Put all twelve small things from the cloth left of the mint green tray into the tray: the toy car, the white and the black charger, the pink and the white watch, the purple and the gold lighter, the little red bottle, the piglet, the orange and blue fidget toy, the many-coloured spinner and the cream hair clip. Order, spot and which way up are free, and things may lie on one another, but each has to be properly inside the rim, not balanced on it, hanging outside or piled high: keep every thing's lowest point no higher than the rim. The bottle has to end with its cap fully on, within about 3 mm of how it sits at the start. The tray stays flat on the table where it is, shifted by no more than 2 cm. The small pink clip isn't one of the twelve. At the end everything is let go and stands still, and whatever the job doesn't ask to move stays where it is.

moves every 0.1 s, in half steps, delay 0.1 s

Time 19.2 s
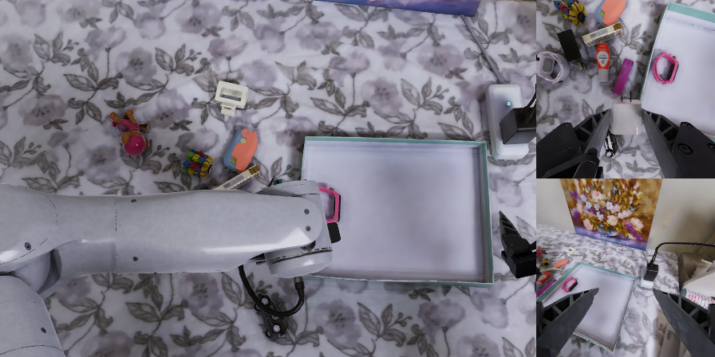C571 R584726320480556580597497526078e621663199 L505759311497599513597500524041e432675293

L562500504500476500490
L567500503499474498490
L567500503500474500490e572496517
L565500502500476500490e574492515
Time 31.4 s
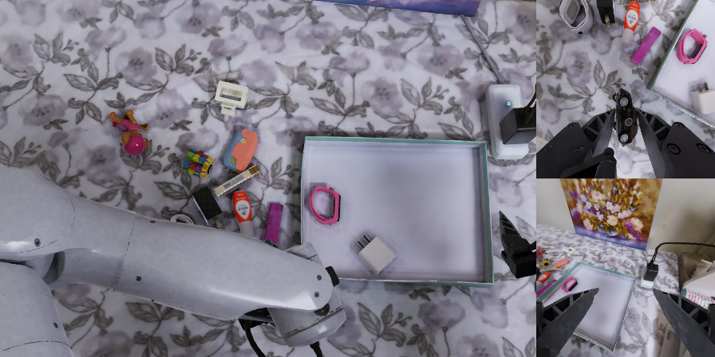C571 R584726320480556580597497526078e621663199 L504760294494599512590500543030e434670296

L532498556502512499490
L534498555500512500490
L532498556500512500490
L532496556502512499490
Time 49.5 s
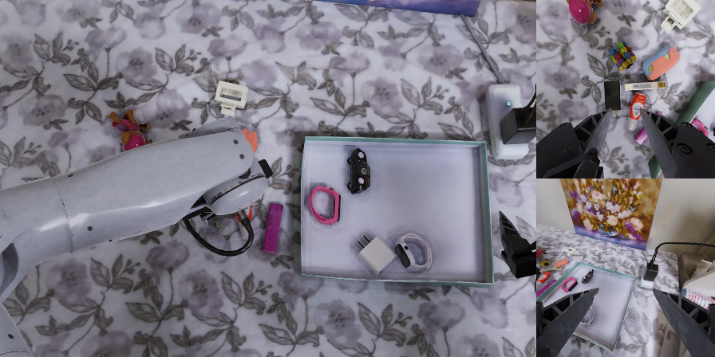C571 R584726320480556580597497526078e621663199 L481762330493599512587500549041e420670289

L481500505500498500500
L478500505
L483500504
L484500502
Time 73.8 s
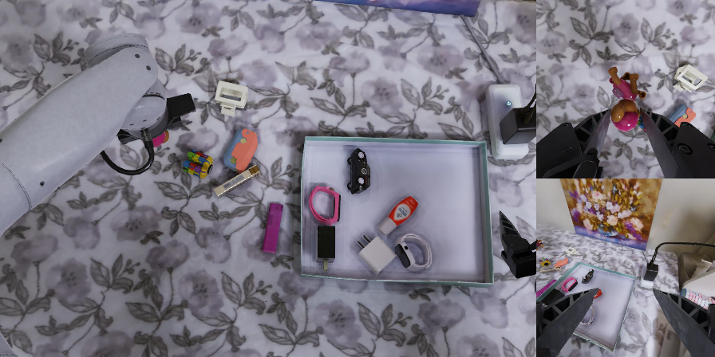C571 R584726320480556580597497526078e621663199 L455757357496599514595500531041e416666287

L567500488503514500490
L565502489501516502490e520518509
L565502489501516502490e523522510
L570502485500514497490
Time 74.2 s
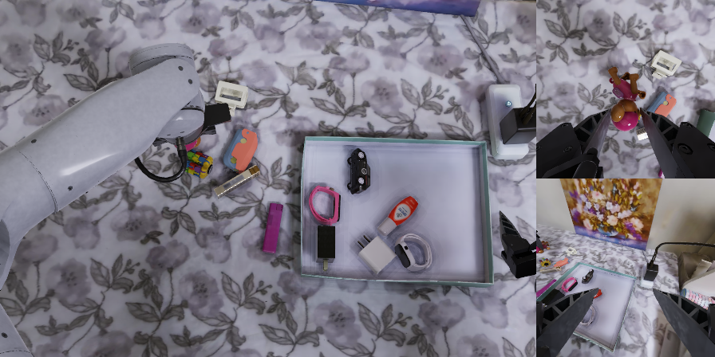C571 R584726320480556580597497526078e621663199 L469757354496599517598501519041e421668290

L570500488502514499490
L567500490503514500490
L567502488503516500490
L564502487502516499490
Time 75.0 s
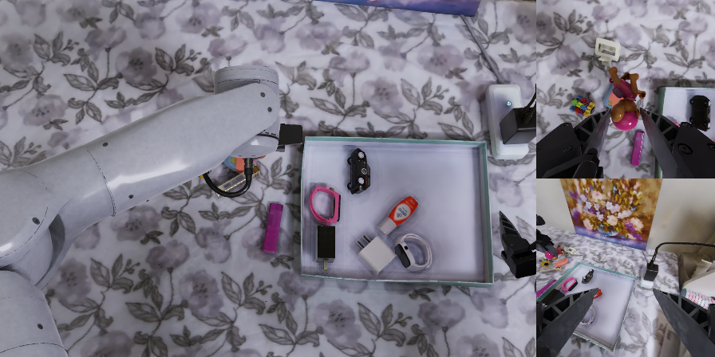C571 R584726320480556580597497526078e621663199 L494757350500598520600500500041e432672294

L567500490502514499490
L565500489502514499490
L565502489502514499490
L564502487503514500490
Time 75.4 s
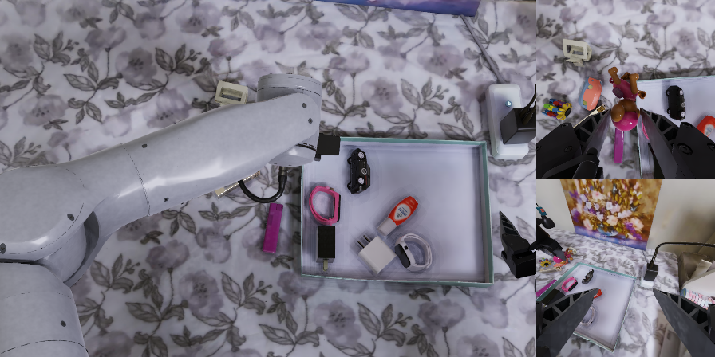C571 R584726320480556580597497526078e621663199 L507757348503598521599500489041e440674297

L564504487503514500490
L564504487502514499490e545518502
L564502487500514500490e547518501
L566502486500514500490
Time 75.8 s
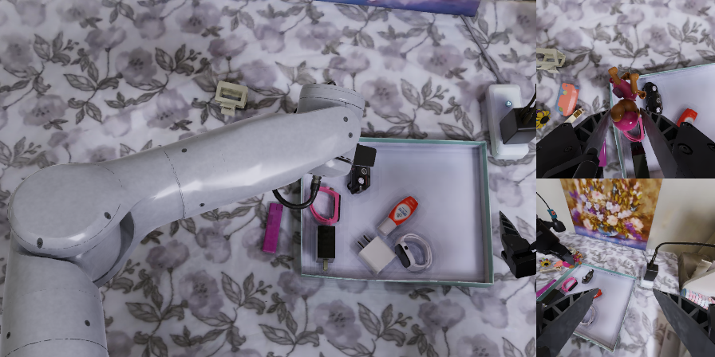C571 R584726320480556580597497526078e621663199 L520757346505597522598500479041e449675298

L568500489502514499490
L567502488502514499490
L566502486503514500490
L566502486503516500490
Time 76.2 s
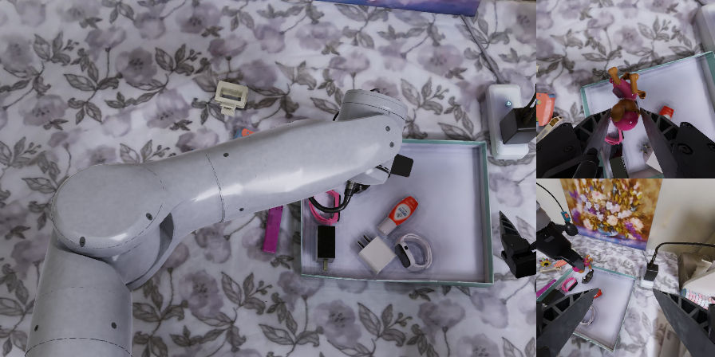C571 R584726320480556580597497526078e621663199 L533757344508597523595500469041e459677298

L564502487502516499490
L562502489502514499490e551512490
L562502489503514500490e554512488
L569502484500512497490
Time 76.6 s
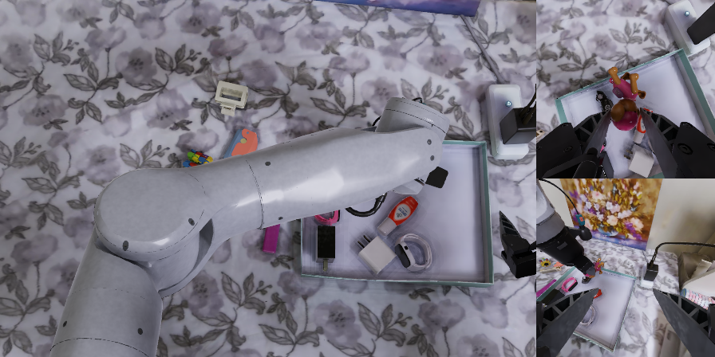C571 R584726320480556580597497526078e621663199 L546757342510597524591500459041e469677297

L568500486500514497490
L562506489502514499490
L561510490503514500490
L537508491501508502490
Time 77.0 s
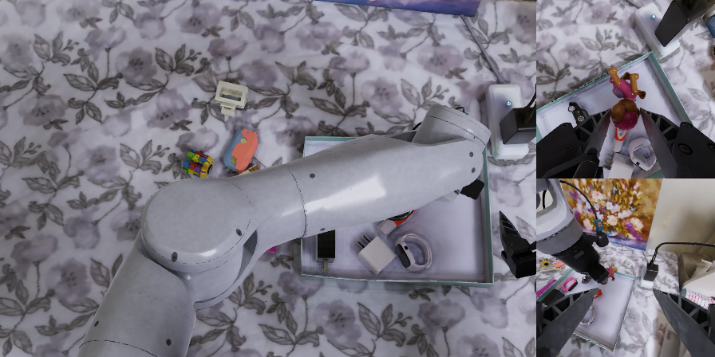C571 R584726320480556580597497526078e621663199 L559758339514596523587499450041e480678294

L521522494
L513536497500502500490
L513540494
L505522496
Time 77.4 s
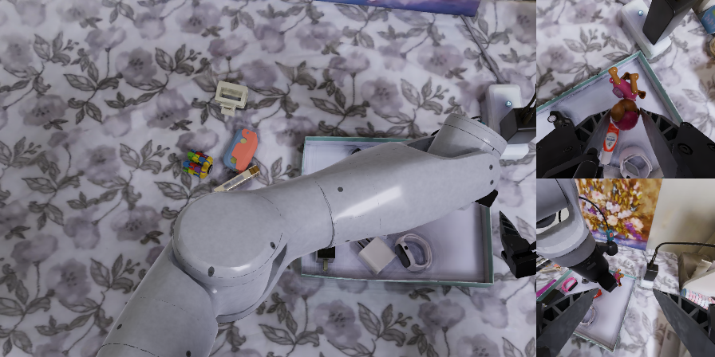C571 R584726320480556580597497526078e621663199 L565763338515596523585499447041e487679291

L500518497
L500520500
L500522500
L502518499
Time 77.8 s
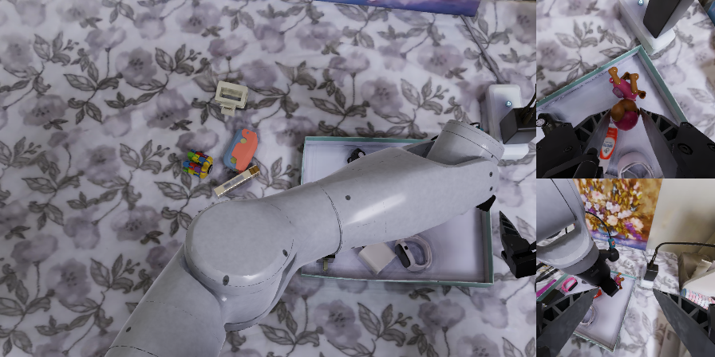C571 R584726320480556580597497526078e621663199 L565767338515596523585499447041e489680289

L502514499
L500514500
L500514500
L500514500
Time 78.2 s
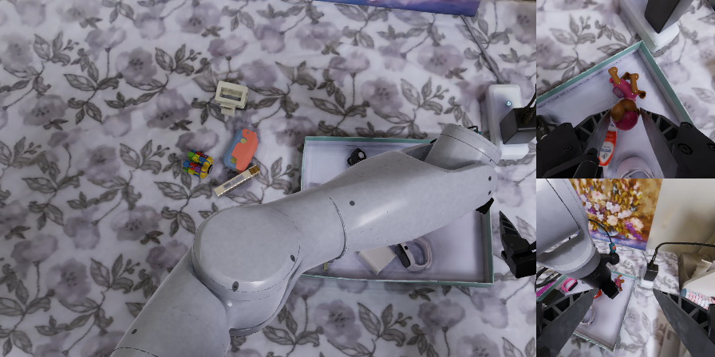C571 R584726320480556580597497526078e621663199 L565769338515596523585500447041e490681288

L502510499
L500506500500500500514
L500502500500502500510
L500500500501502502508
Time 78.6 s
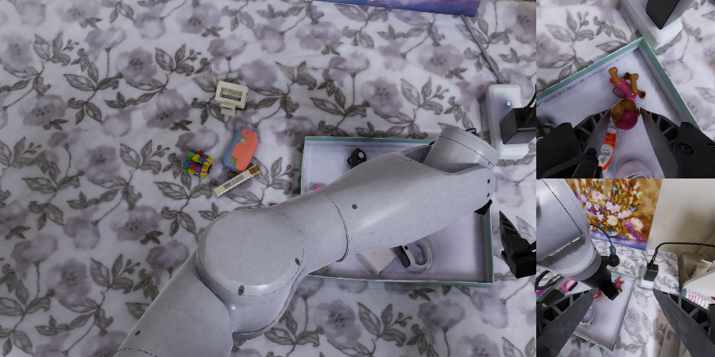C571 R584726320480556580597497526078e621663199 L565771338515596523585499447046e491681288

hold
hold
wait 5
L497462500500494500500
L493422501500490500500
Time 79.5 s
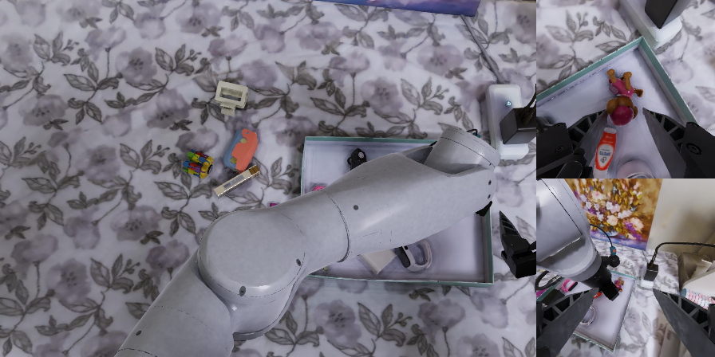C571 R584726320480556580597497526078e621663199 L564770338514596524585501447050e490681288

L479430506498480497500
L458458508496472498500
L442486508493468501500
L442496508494468499500
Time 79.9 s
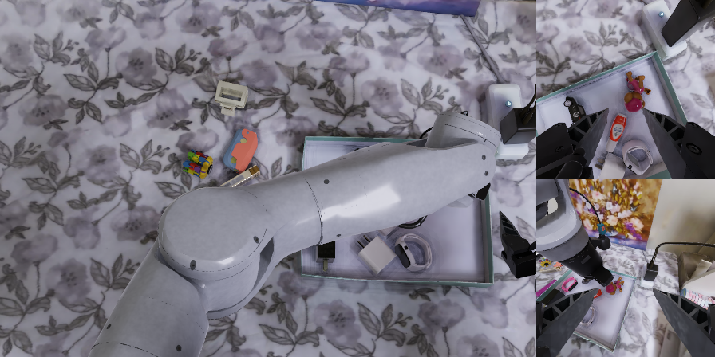C571 R584726320480556580597497526078e621663199 L556758339508597524594501465050e481679293

L441502506494470499500
L438504503493470501500
L438502506493468501500
L440502505494468499500
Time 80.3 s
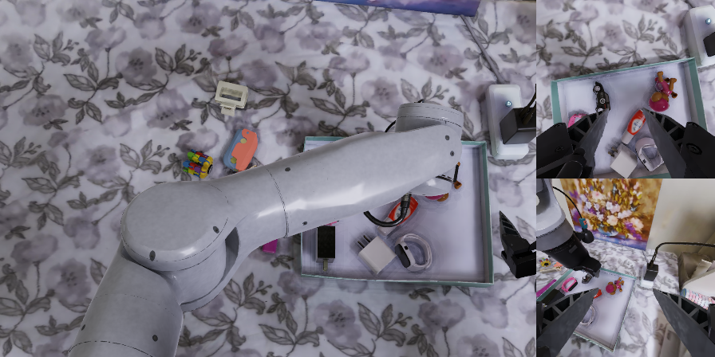C571 R584726320480556580597497526078e621663199 L545759341503598522599501484050e473681295

L440502505494470499500
L440504505493470498500
L438504506493468498500
L437504504494468499500
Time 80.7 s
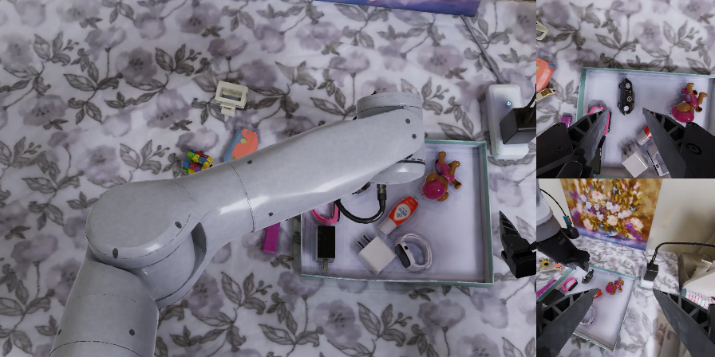C571 R584726320480556580597497526078e621663199 L532759342499598518600500507050e464683295

L438502506494468499500
L440502505495468497500e453490505
L438502506495468497500e453486505
L432500511496470501500
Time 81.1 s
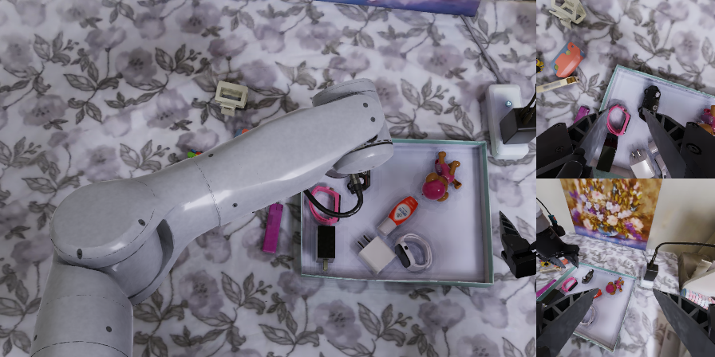C571 R584726320480556580597497526078e621663199 L520760343496599514595499531050e455683296

L435502508494470499500
L439502507495470497500
L438502506495468497500e452486497
L437502504495468497500e453482499
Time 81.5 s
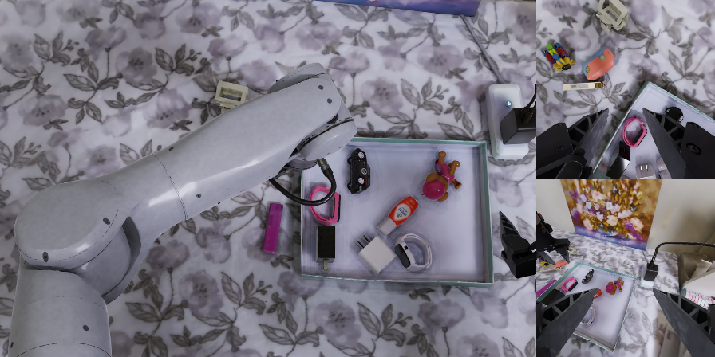C571 R584726320480556580597497526078e621663199 L507760345495599509586500551050e447682295

L433500510499470498500
L435502508498468497500
L438502506496468495500
L438502506496468495500
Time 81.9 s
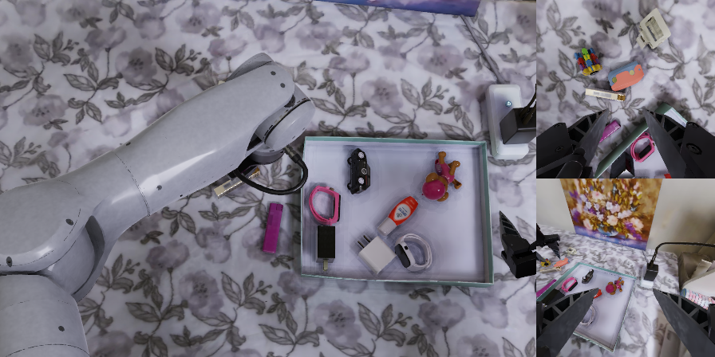C571 R584726320480556580597497526078e621663199 L494760347495600506572500570050e438680294

L440502505496468495500
L438502506496468495500
L444504506496472495500
L453504505496476495500
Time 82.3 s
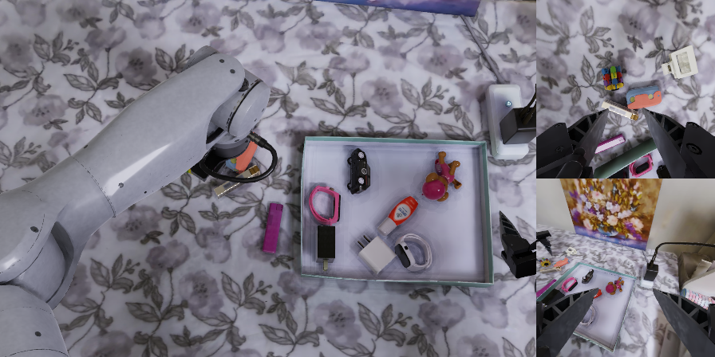C571 R584726320480556580597497526078e621663199 L482761348497600502555500584050e431680291

L461504503498480497500
L478502502499488498500
L483504501500490497500
L483504501499488496500
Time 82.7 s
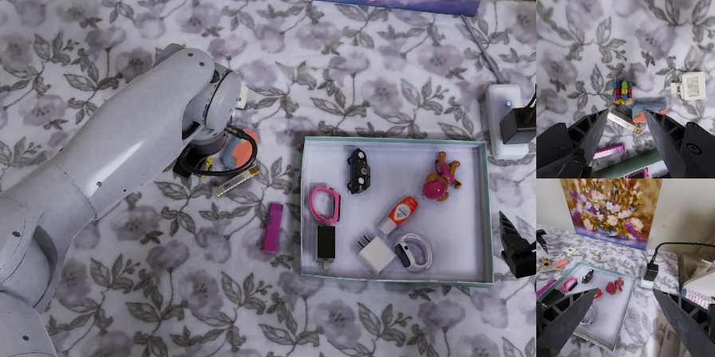C571 R584726320480556580597497526078e621663199 L475761349498600501544500590050e427680289

L480504501498490497500
L484502502499492498500
L486502501499492498500
L487502500499492498500
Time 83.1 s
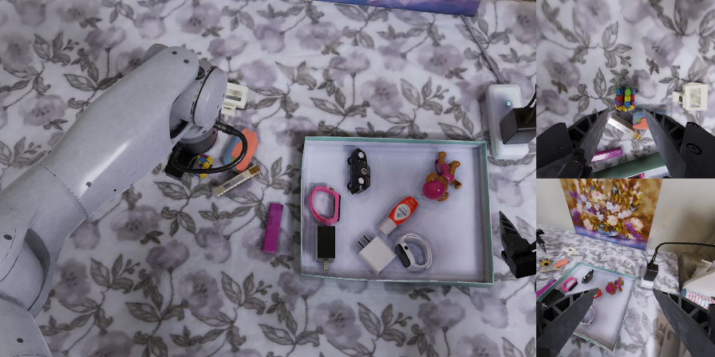C571 R584726320480556580597497526078e621663199 L472762349499600500539500592050e425681288

L487502500499492498500
L490502500500494497500
L491502502502494499500
L496500498
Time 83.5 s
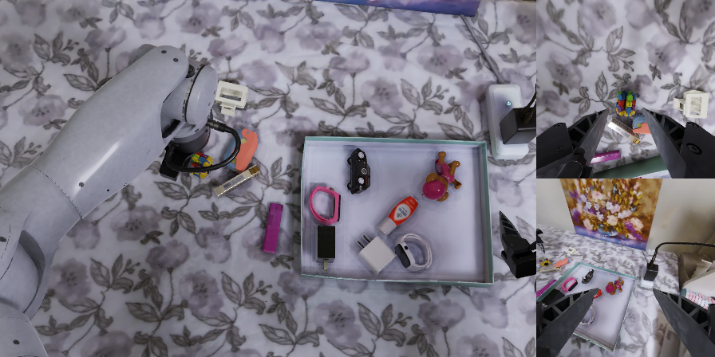C571 R584726320480556580597497526078e621663199 L469762350500600500534500594050e424681287

hold
hold
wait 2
L501522502499506498500
L502542503499512498500
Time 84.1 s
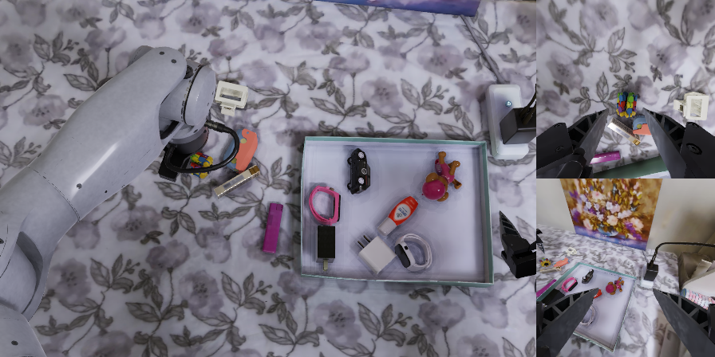C571 R584726320480556580597497526078e621663199 L469763350500600501534499594050e424681287

L500546497498508501500
L499540496
L500530497
L500524497
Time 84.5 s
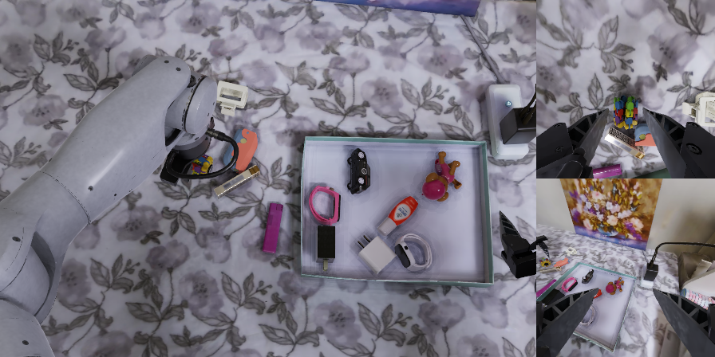C571 R584726320480556580597497526078e621663199 L469770350501600500538499592050e426684287

L500514500500500500460e509516495
L499506498498500501460e506512495
L503502498499500498463
L503502498499502498463
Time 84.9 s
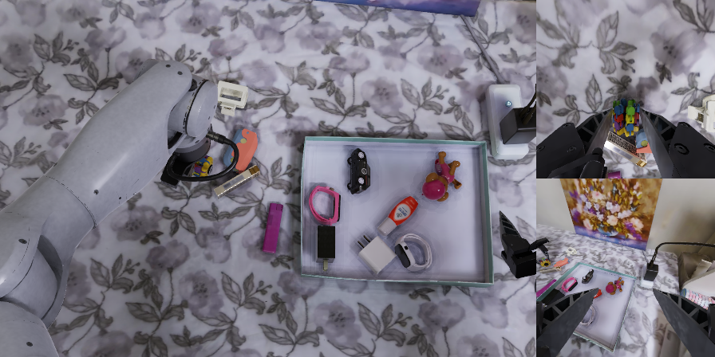C571 R584726320480556580597497526078e621663199 L469772350500600500538500592038e428686286

L502502499500502500463
L502470499
L502440499
L511420504
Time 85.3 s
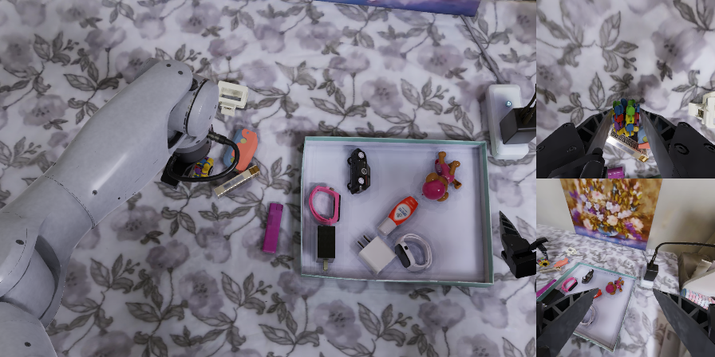C571 R584726320480556580597497526078e621663199 L469769349500600499539501592038e427685286

L521418501
L518450501
L508482504
hold
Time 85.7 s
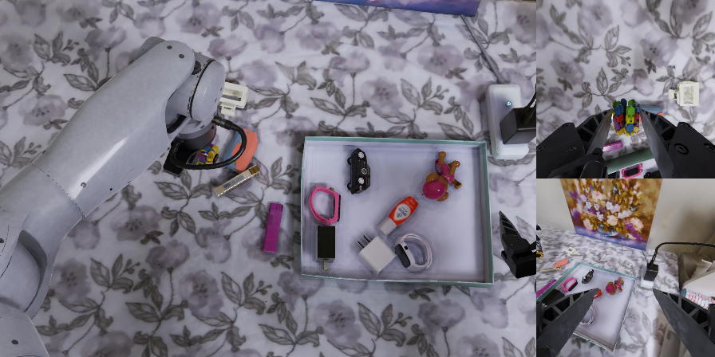C571 R584726320480556580597497526078e621663199 L472757349500600500539500592038e425681287

hold
L520498499500514500490
L541498500500530500490
L554498500500536500490
L552500502500536500490
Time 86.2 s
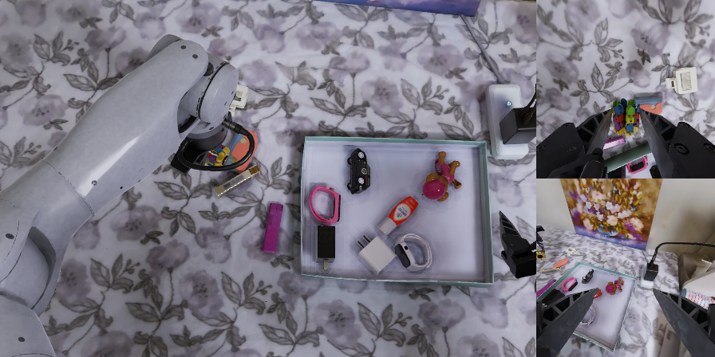C571 R584726320480556580597497526078e621663199 L478757349501600500551500586038e428681289

L552500502500536500490
L554500503501534502490
L554498503501534502490
L554498503500536500490
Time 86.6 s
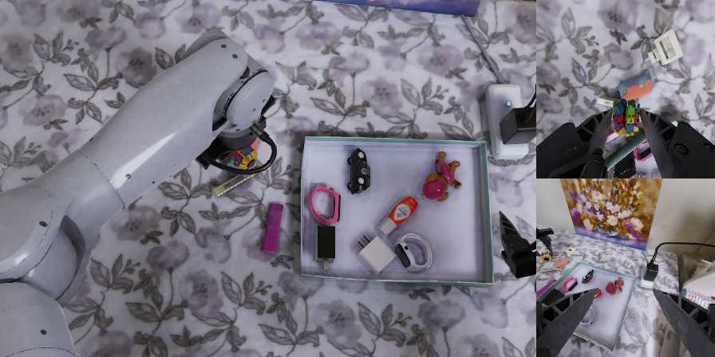C571 R584726320480556580597497526078e621663199 L489757349500600500571500570038e435680292

L552498504500536500490
L552500504501536502490
L554500503503536500490
L554498500502534499490e542482515
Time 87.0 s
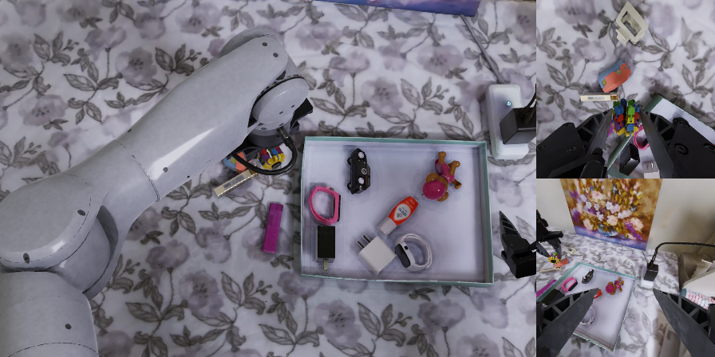C571 R584726320480556580597497526078e621663199 L499758349500600500587500548038e444679295

L552498502500534500490e545480515
L549498504501536502490
L554498503501536502490
L552498502501536502490
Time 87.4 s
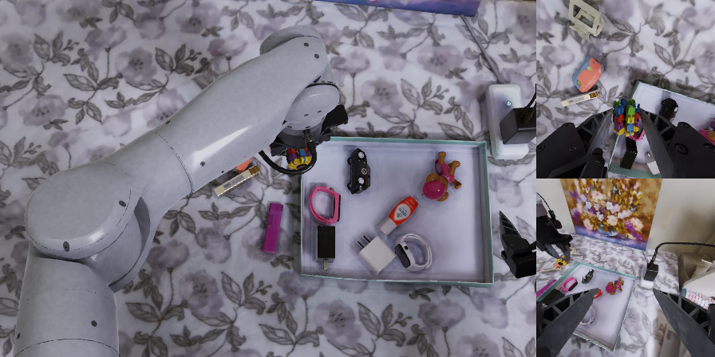C571 R584726320480556580597497526078e621663199 L510758349501600499597500524038e453677298

L551506503500534500490
L548512503500534500490
L534528501501522502490
L520536502501510502490
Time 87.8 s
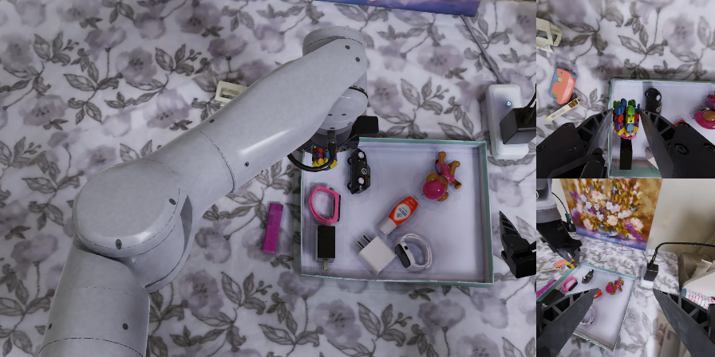C571 R584726320480556580597497526078e621663199 L520760350501600500600499500038e464677298

L509538498498506501490
L504530499
L502524499
L499520498
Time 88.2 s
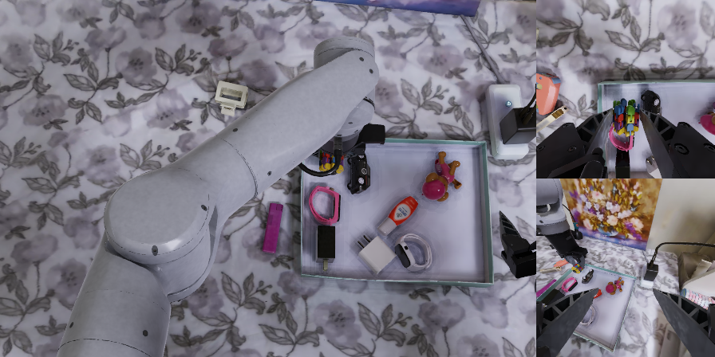C571 R584726320480556580597497526078e621663199 L522766350501600500600499496038e470678296

L499516498
L499514498
L499512498
L500512500
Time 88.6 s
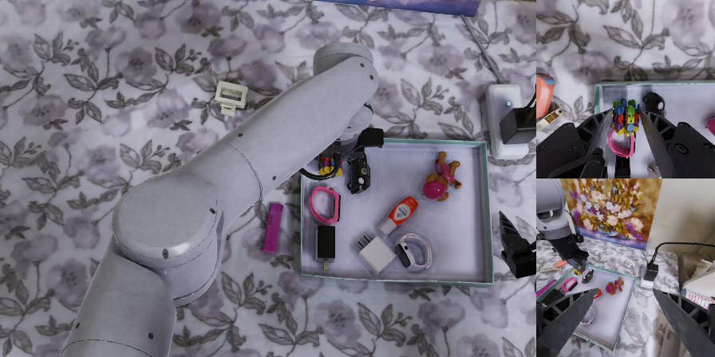C571 R584726320480556580597497526078e621663199 L522769350500600499600500497038e472680296

L498512501
L499510498
L499506498501500502514
L500502500500500500510
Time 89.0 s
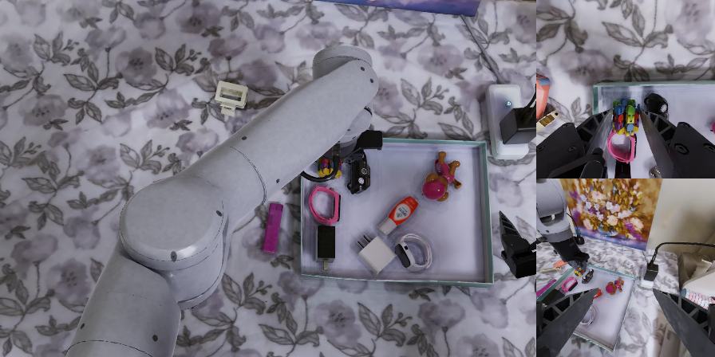C571 R584726320480556580597497526078e621663199 L522771350500600500600500497038e473680295

L500500500500502500507
hold
hold
hold
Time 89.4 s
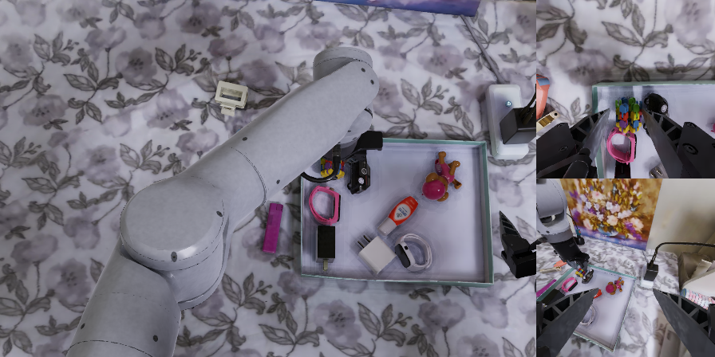C571 R584726320480556580597497526078e621663199 L522771350500600500600500496046e472680295

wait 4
L497458502503500500500
L492414506504502499500
L477426526508506497519
L460462537509506498519
L449490538510504500510
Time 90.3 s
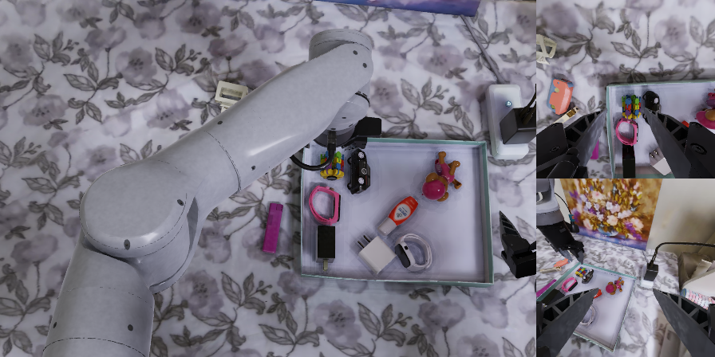C571 R584726320480556580597497526078e621663199 L519760352501600503600500493059e464676298

L450498540510506500500
L449502536507506499500
L449502536507506499500
L447504537510506500500
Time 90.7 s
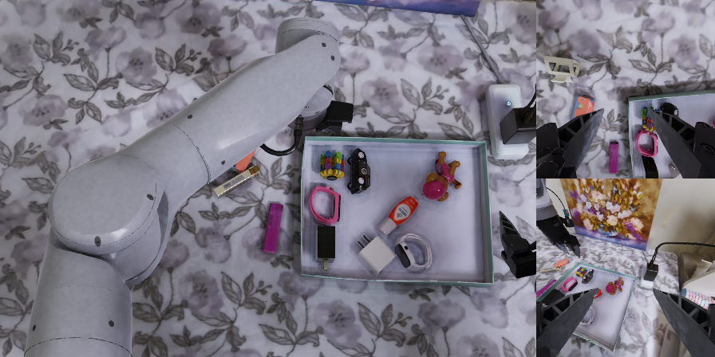C571 R584726320480556580597497526078e621663199 L508759361502599511599499487064e456675299

L449504538510504500500
L449502536507504499500
L447502537507504499500
L446504538509504498500
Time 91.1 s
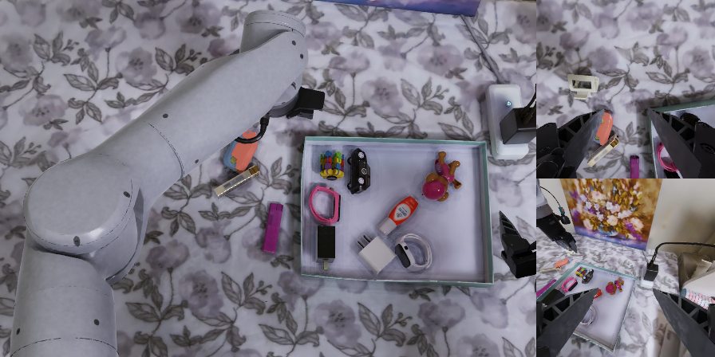C571 R584726320480556580597497526078e621663199 L500760368503599516599499483064e451674299

L446506538509504498500e480484503
L449508536507504499500e487482503
L452506533508504504500
L463506524506502501500
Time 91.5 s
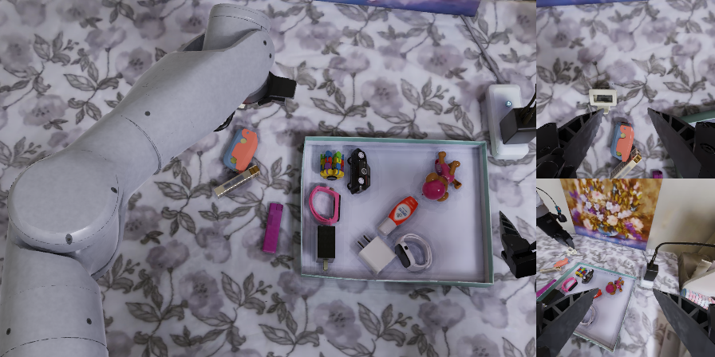C571 R584726320480556580597497526078e621663199 L490761375506597522598499479064e448672299

L480504513
L482504512503500500500
L484506512
L482506512503500500500
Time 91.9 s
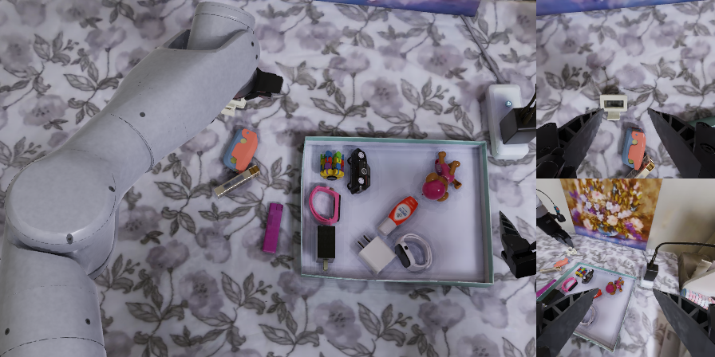C571 R584726320480556580597497526078e621663199 L486762378506597524597499477064e447671299

L486504508e501486504
L489504509503502500500e502486503
L484500512
L489502509
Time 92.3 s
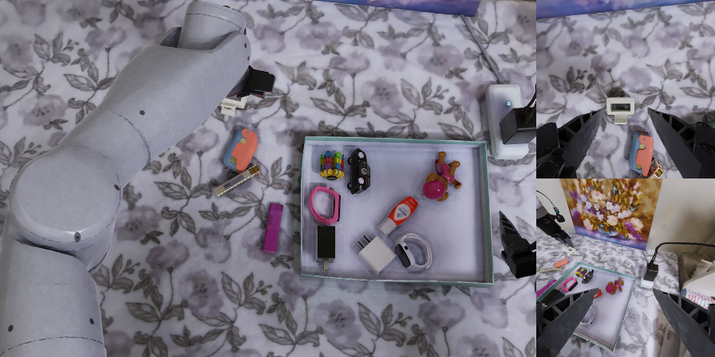C571 R584726320480556580597497526078e621663199 L484763379506596525597500476064e447670299

L492504509502500499500
L494504505
L496502501
hold
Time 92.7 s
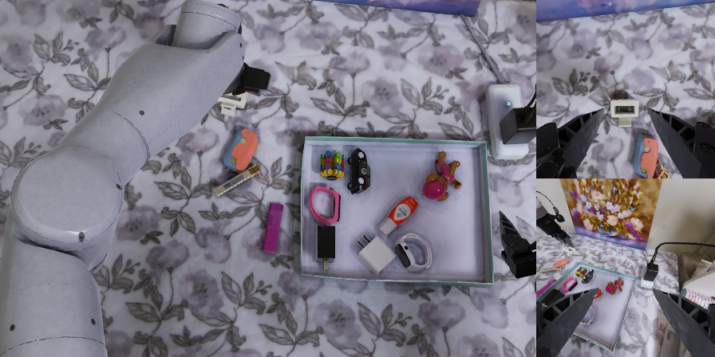C571 R584726320480556580597497526078e621663199 L482763381507596526597500476064e448670299

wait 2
L499520506504500499500
L499538511509500498500
L498544501
L500538497
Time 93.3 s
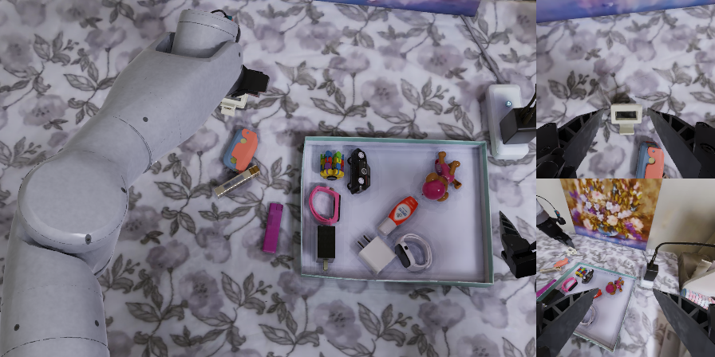C571 R584726320480556580597497526078e621663199 L482768382508595530597500476064e449673299

L502528499
L499524498
L500512500500500500460
L500504500500500500460
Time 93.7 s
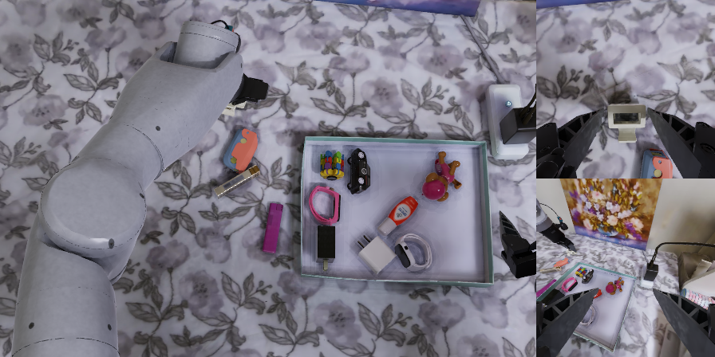C571 R584726320480556580597497526078e621663199 L482773382508595530597500476051e452676298

L500500500500500500460
L500500500500500500460
L500500500500500500460
L500502500500500500460
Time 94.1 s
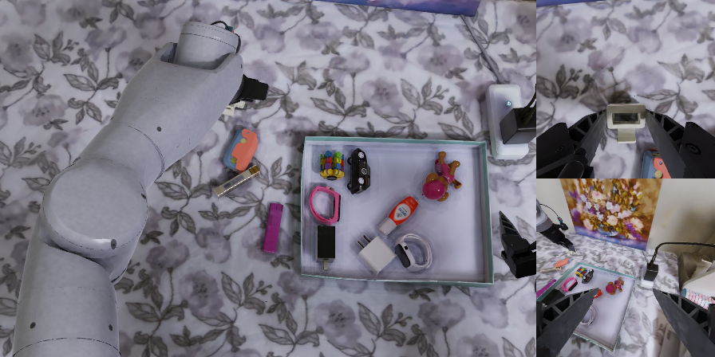C571 R584726320480556580597497526078e621663199 L482773382508595530597500476049e452676298

L500470500
L500438500
L512418498
L523418490
